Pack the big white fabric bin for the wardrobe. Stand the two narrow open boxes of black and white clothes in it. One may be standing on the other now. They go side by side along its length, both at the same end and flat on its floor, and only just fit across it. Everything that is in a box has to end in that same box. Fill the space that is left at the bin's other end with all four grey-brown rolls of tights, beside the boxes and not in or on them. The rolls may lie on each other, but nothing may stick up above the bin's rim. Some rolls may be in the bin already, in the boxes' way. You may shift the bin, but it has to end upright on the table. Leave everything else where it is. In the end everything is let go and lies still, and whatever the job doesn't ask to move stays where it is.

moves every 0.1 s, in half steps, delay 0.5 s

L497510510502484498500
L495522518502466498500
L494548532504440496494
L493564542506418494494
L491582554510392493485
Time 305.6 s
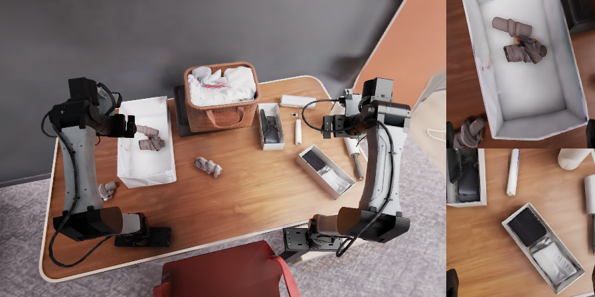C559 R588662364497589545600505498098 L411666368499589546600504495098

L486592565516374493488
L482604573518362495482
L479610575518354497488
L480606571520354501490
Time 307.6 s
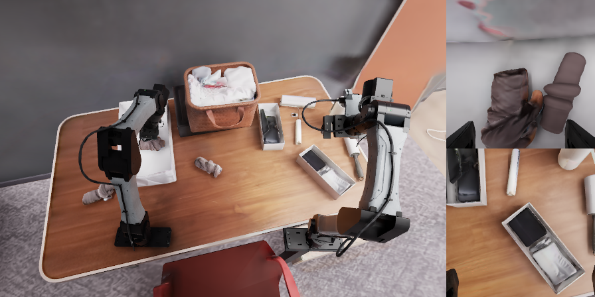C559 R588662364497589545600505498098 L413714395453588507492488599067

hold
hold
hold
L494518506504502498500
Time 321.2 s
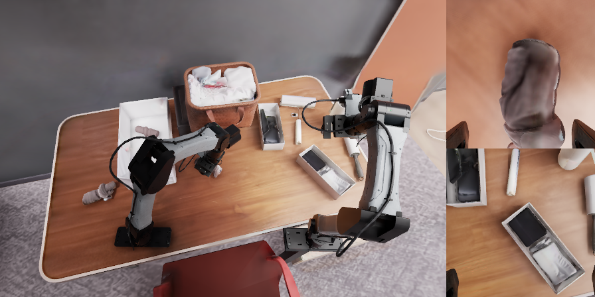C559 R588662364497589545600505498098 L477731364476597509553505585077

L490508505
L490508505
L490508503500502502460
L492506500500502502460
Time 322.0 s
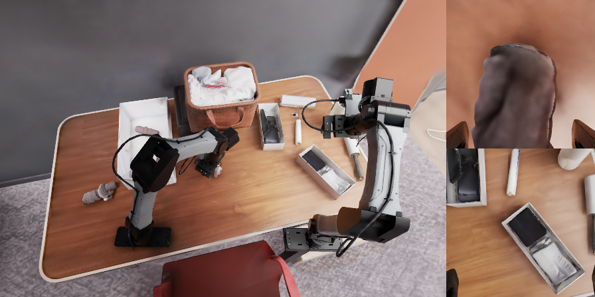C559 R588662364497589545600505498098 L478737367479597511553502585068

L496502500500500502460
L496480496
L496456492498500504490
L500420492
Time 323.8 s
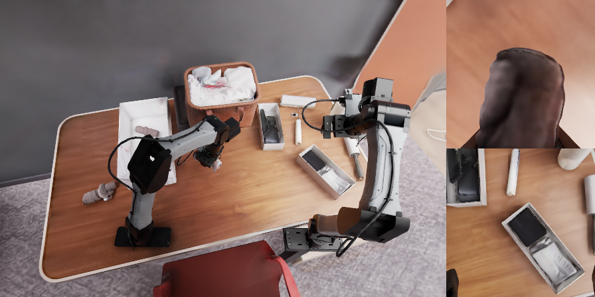C559 R588662364497589545600505498098 L477721366476597509554506584041

L502504502
L502504502
L502504502
L500506500
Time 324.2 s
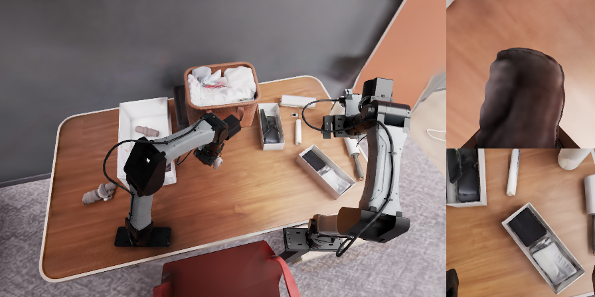C559 R588662364497589545600505498098 L478717366479597511553502585041

L500506500
L500506500
L500506500
L500506500
L500506500
L500506500
L500506500
L500506500
L500504500
L500504500
L498504500
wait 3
L484488499498510504490
L468474502498520506490
L438444506497538510490
L411416509497550512490
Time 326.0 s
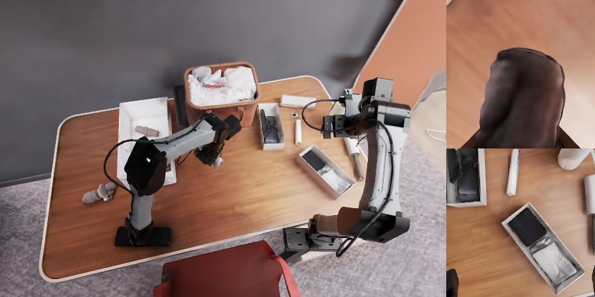C559 R588662364497589545600505498098 L478718367479597511553501585041

L373396518497562510490
L348394523494572508490
L326424522488576507490
L322450521484580505490
L329488520482580507490
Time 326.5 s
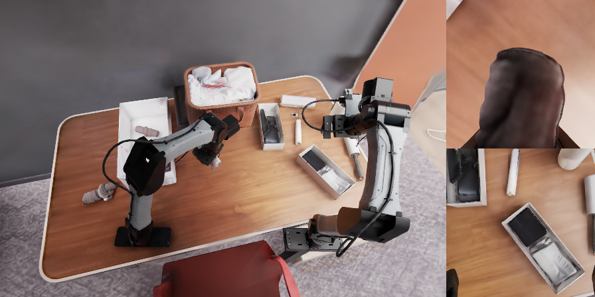C559 R588662364497589545600505498098 L475716367477597512562505578041

L342512527486582505490
L358540532494578508490
L367558538503576510490
L396568532512564509490
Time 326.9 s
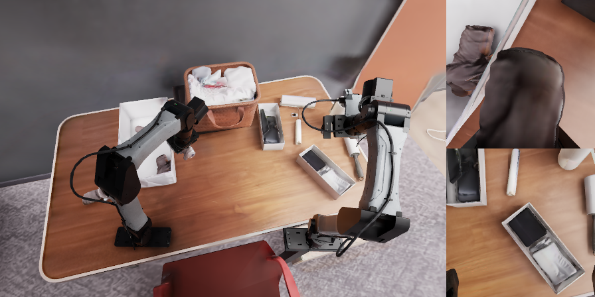C559 R588662364497589545600505498098 L450702372478596516580508560041

L416568531518554507490
L451562521522540503490
L471556514526528502490
L484552505524518499490
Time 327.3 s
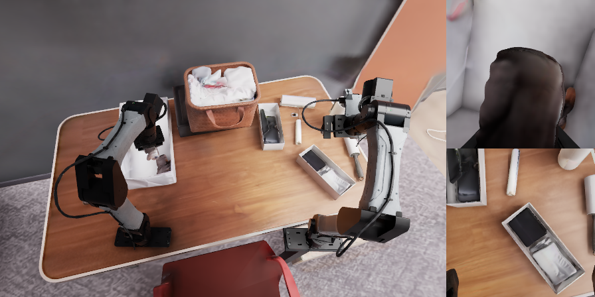C559 R588662364497589545600505498098 L420708373477597509592519533041

L488550497524510497490
L492534498524506497490
L496518498522504495490
L500502502522504495490
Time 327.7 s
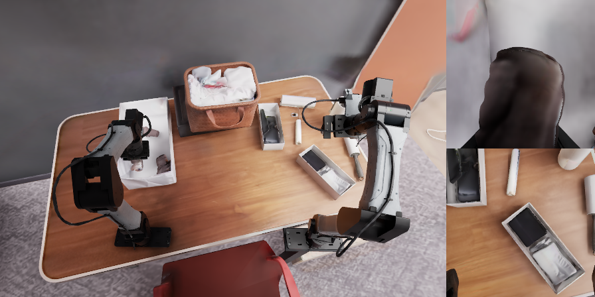C559 R588662364497589545600505498098 L405724370475596509596524512041

L502504494514502495490
L504502494510502495490
L506500498506502494490
L506498500504502494490
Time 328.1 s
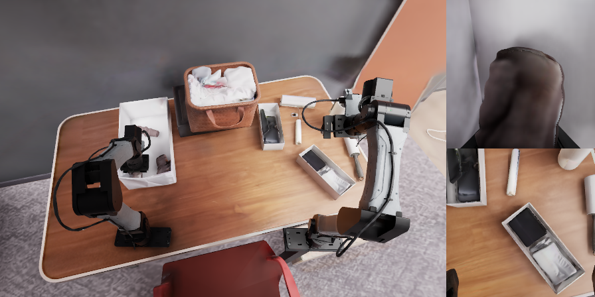C559 R588662364497589545600505498098 L403735364475596514597524508041

L506498498504502494490
L506498498504502494490
L506498498504502494490
L504498500504502496490
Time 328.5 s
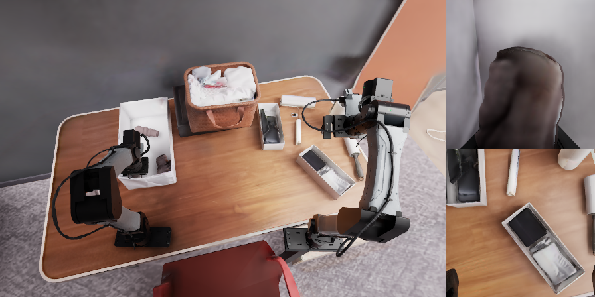C559 R588662364497589545600505498098 L403735363474595518597524509041

L504498502
L502498504
L502498506
L502498506
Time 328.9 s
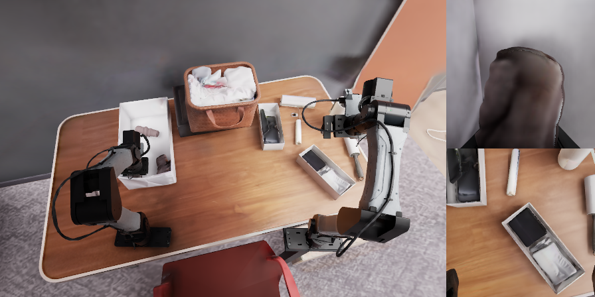C559 R588662364497589545600505498098 L403735363475595519597524509040

L502498506
L500498504
L500498504
L500498504
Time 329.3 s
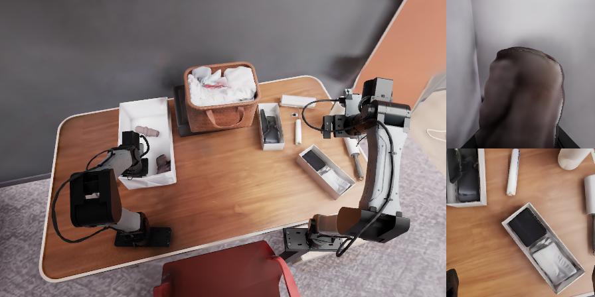C559 R588662364497589545600505498098 L403735362476595520597523508040

L500498504
L500498504
L500498504
L500498504
hold
hold
L498498502500500500516
L498498502500500500516
L500498502500500500515
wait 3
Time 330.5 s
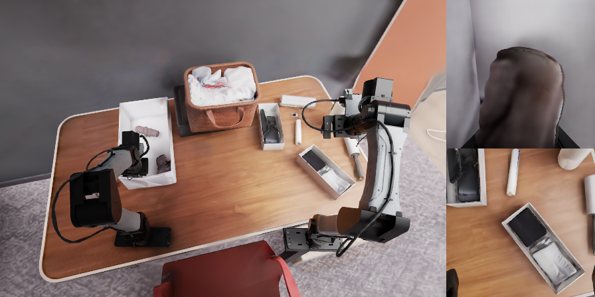C559 R588662364497589545600505498098 L403735363476595520597522508041

L504478494498498500500
L509456488496498500500
L517418489
L522388493
L524382495498496500500
L523390489494492500500
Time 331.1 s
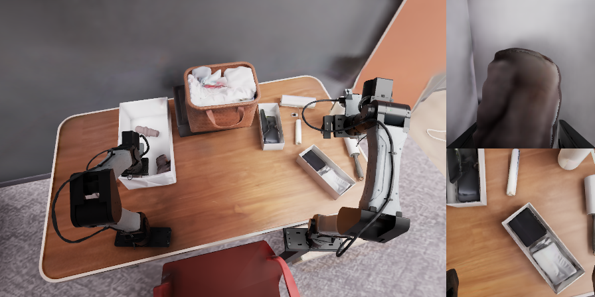C559 R588662364497589545600505498098 L403735363477595521597522508055

L516430507488474495500
L510460529486458493500
L504492572485434487512
L502510604485414483512
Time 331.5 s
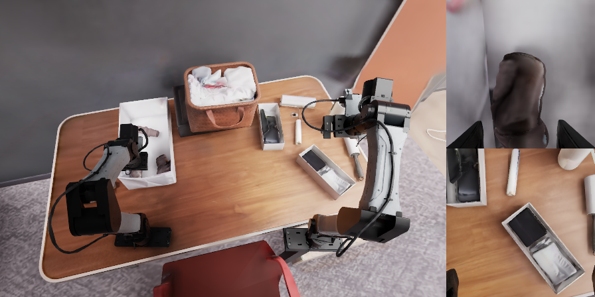C559 R588662364497589545600505498098 L406722365478595524597521508055

L500512634493400480512
L501512646499392478506
L502510628501398478500
L504512608501406480500
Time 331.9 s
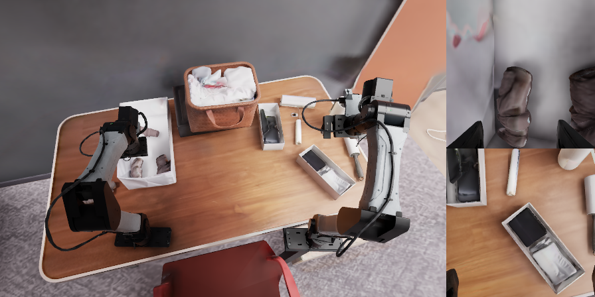C559 R588662364497589545600505498098 L409709371479595522597517519058

L502514564497426484500
L498516534493442488500
L496518500488462491500
L495516488488478495500
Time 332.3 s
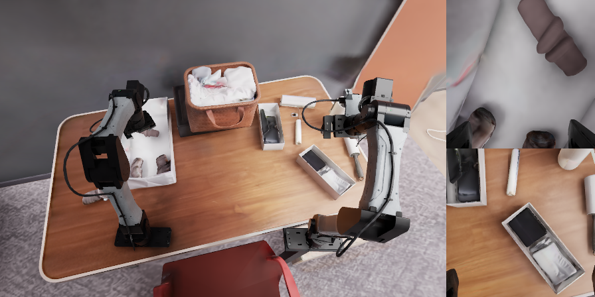C559 R588662364497589545600505498098 L410710397481597513581508559072

L495518480486486497500
L495516484488492499500
L495516488490494499500
L495518488490496499500
